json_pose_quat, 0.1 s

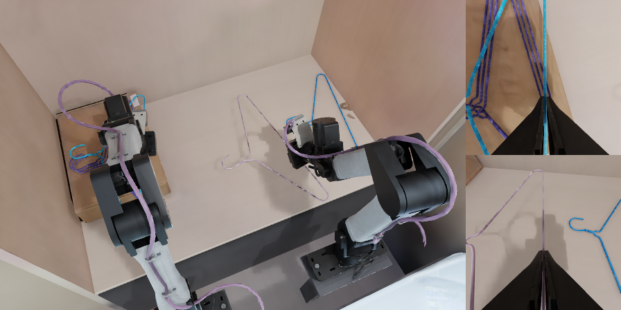R 336 -216 81, 74 13 -66, 17 -99 -1, 3. L 462 191 112, 39 -9 -91, -27 -96 -3, 4. Camera -110 143 945, 47 -19 -86, -37 -93 0
{"right": {"position": [0.336, -0.216, 0.081], "rotation": [0.038, -0.907, -0.075, -0.413], "gripper": 0.003}, "left": {"position": [0.462, 0.191, 0.112], "rotation": [0.016, 0.969, -0.137, 0.206], "gripper": 0.004}}

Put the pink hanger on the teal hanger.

{"right": {"rotation": [0.038, -0.907, -0.075, -0.414], "gripper": 0.000}, "left": {"position": [0.466, 0.191, 0.107], "rotation": [0.030, 0.968, -0.134, 0.211], "gripper": 0.000}}
